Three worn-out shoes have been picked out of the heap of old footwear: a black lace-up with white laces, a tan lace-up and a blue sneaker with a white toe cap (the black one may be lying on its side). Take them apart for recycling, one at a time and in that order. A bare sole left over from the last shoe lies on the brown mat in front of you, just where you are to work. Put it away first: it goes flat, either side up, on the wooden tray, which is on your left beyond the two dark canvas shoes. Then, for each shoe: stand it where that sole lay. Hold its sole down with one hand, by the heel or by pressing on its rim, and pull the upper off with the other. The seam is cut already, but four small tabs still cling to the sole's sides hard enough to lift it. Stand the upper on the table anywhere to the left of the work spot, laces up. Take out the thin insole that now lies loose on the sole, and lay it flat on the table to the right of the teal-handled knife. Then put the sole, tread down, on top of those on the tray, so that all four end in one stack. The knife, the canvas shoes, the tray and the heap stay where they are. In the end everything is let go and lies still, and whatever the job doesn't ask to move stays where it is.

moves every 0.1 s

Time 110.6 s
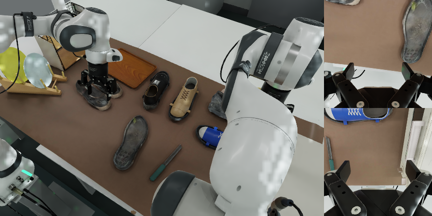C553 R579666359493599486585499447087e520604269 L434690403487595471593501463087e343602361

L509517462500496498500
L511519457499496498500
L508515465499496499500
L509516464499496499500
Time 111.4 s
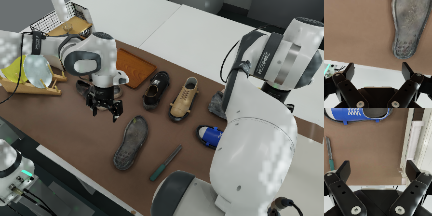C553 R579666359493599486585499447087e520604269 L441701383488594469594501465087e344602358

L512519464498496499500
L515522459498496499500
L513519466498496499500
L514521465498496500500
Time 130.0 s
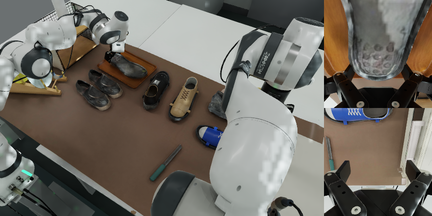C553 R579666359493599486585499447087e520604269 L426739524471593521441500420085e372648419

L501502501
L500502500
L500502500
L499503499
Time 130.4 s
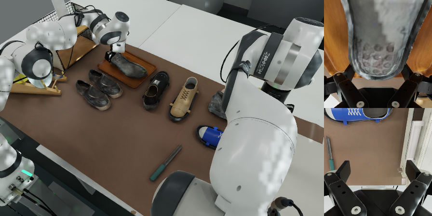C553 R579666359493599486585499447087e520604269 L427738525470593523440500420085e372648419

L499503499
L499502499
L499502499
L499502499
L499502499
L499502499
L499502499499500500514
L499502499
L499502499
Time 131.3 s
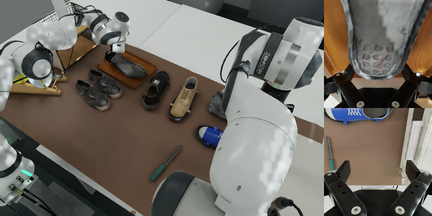C553 R579666359493599486585499447087e520604269 L427739525470593523440500420086e372649419

hold
hold
L500495501
L500494501
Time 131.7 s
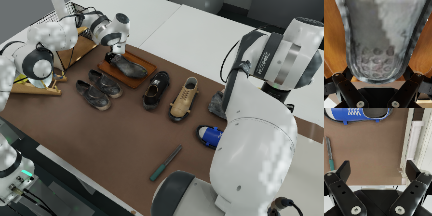C553 R579666359493599486585499447087e520604269 L426740524470593522440499420087e372649419

L500494501
L500494501
L500494501
L500496500
L501498499
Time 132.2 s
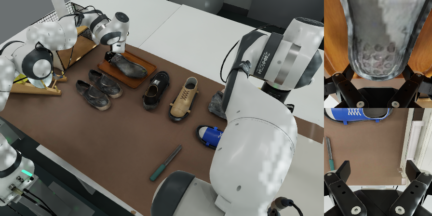C553 R579666359493599486585499447087e520604269 L426739525470593523440500420087e372649419

hold
L495497502
L490494506
L490485506
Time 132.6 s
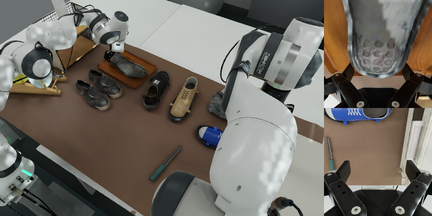C553 R579666359493599486585499447087e520604269 L425738526470593523439500420087e372648419

L491477505
L498464499
L504453494
L514458484499492497500
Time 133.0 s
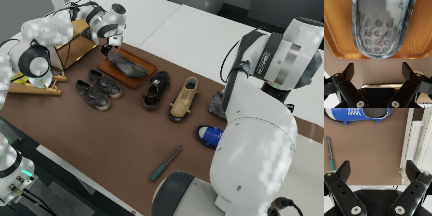C553 R579666359493599486585499447087e520604269 L423729528469592523439500420087e370646419

L521466477500485495500
L529481469501478493500
L535492464501474493500
L538497462501472493500
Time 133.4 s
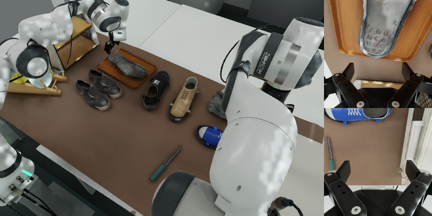C553 R579666359493599486585499447087e520604269 L428719521470593519453503412087e372643416

L538498462501471493500
L538497464501471493500
L538498465502471492500
L538499467502471492500
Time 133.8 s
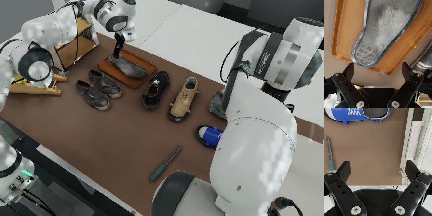C553 R579666359493599486585499447087e520604269 L439716509471595513479507403087e376643413

L538500467502471493500
L537500466501470493500
L537500466501470493500
L537501467502470493500
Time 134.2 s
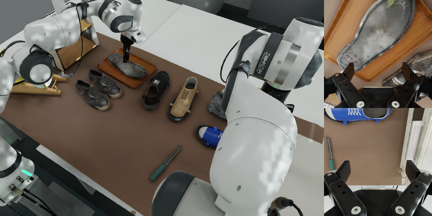C553 R579666359493599486585499447087e520604269 L449714498475597507507509401087e379643410

L537502468502471493500
L537503466502471493500
L537502465501471494500
L526502475501478495500
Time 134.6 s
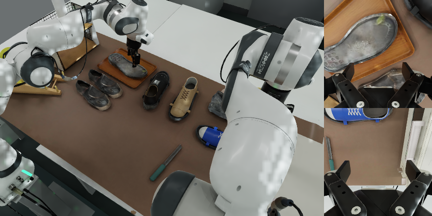C553 R579666359493599486585499447087e520604269 L459714488480598503534510407087e382643407

L526501474501478495500
L528501472501476495500
L522501478501481495500
L526501475502480495500
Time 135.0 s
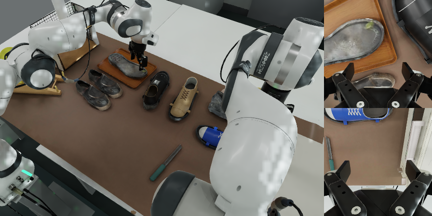C553 R579666359493599486585499447087e520604269 L466714481484599500553509415087e384643405

L528502471502477494500
L531503466502473494500
L532504462502471494500
L532504460501471494500
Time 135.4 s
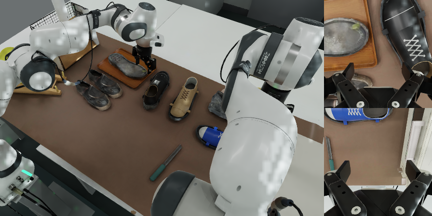C553 R579666359493599486585499447087e520604269 L477714471490600499573507432087e386642402

L530504462501472494500
L520504472501479495500
L516505476501480496500
L513505479501481496500
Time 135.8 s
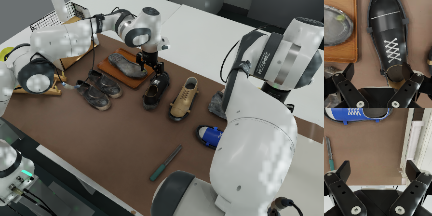C553 R579666359493599486585499447087e520604269 L485714463495600500586504448087e387640398

L513505480500482496500
L511505482500485497500
L508507484500488497500
L506509487500490498500
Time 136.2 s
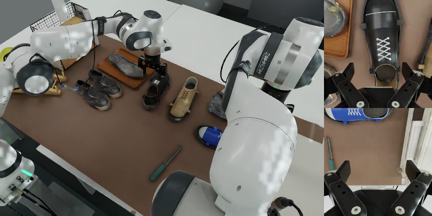C553 R579666359493599486585499447087e520604269 L488715459498600500591502459087e388639397

L505510489500492498500
L504510490499492498500
L504510490499493498500
L504510490500493498500
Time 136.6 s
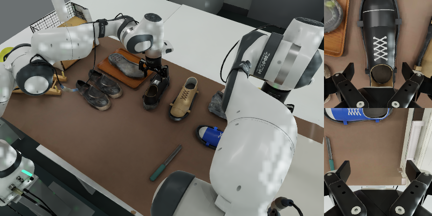C553 R579666359493599486585499447087e520604269 L490717457499600500593501463087e388639396

L504509490500494499500
L502507491500494499500
L501505493500495499500
L500503495499496499500
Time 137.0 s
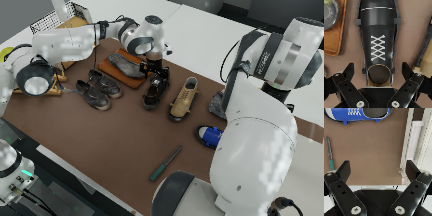C553 R579666359493599486585499447087e520604269 L491718456499600500594501465087e388639396

L499503496499496499500
L499503495499496499500
L500503495499496499500
L500502495
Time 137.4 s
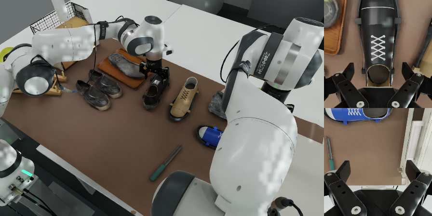C553 R579666359493599486585499447087e520604269 L491719456500600500594500467087e388638395

L500501496
L500500497
hold
hold
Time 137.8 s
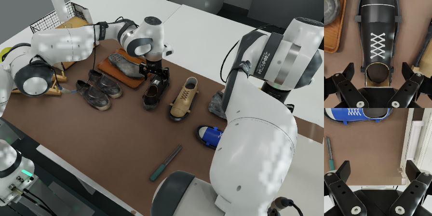C553 R579666359493599486585499447087e520604269 L490719455500600500595500468087e388637395

hold
hold
hold
L501512501
L501523501
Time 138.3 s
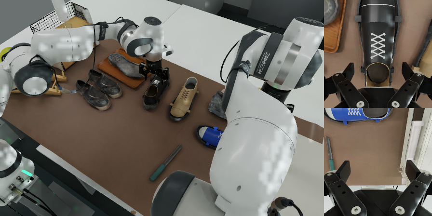C553 R579666359493599486585499447087e520604269 L490719455500600500595500468087e388637395

L501522501
L501525501
L502525502
L503524502
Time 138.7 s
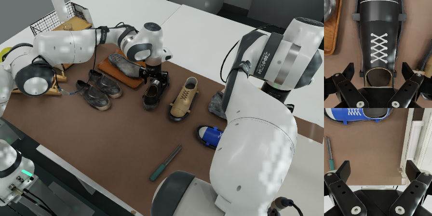C553 R579666359493599486585499447087e520604269 L490726455500600500595500468087e388638395

L503519502
L504517502
L504515502
L504514502
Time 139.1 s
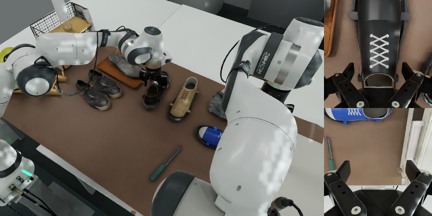C553 R579666359493599486585499447087e520604269 L490731454500600500595500468087e389639395

L504514502
L504514503
L504514503
L504513503
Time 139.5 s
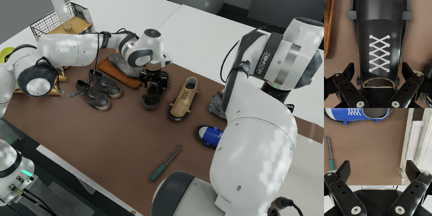C553 R579666359493599486585499447087e520604269 L490733454500600499595500468087e389639396

L504511502
L504508502
L504505502
L504504502
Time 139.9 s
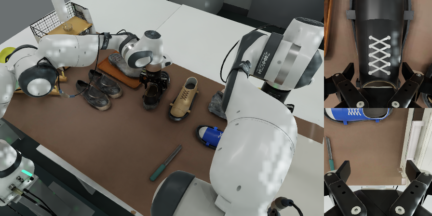C553 R579666359493599486585499447087e520604269 L490735454500600499595500468087e389640396

L504504502
L504504502
L504503502
L503502502
L503500502
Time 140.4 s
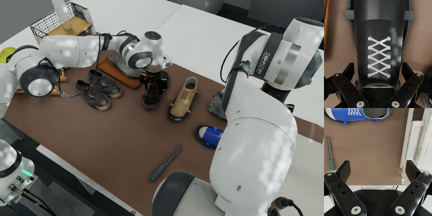C553 R579666359493599486585499447087e520604269 L490736455500600499595500468087e390641396

L503499502
L502498501
hold
hold
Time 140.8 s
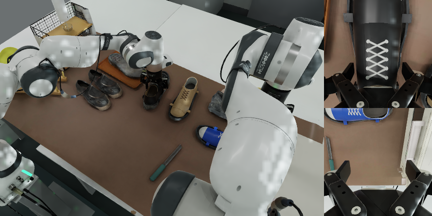C553 R579666359493599486585499447087e520604269 L491736455500600500595500468087e390641396

hold
L498500499
L498500499
L498500500
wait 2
